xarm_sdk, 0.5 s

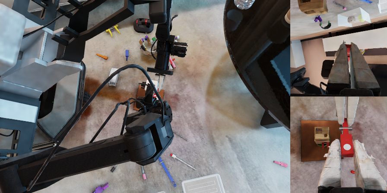R 340 -32 200, 30 68 -66, 95 -25 18, 15. L 356 18 186, -12 -84 -53, 95 -25 17, 7. Camera 298 -308 987, 0 33 -94, 100 0 0
right.set_servo_cartesian([340.0, -31.8, 199.9, 165.0, -46.7, 86.3])
right.set_gripper_position(130)
left.set_servo_cartesian([355.6, 17.6, 186.2, 161.6, 56.3, 59.8])
left.set_gripper_position(62)

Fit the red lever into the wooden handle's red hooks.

right.set_servo_cartesian([339.7, -30.3, 200.7, 164.9, -46.7, 86.3])
right.set_gripper_position(0)
left.set_servo_cartesian([355.3, 17.0, 186.2, 161.2, 56.2, 59.5])
left.set_gripper_position(185)
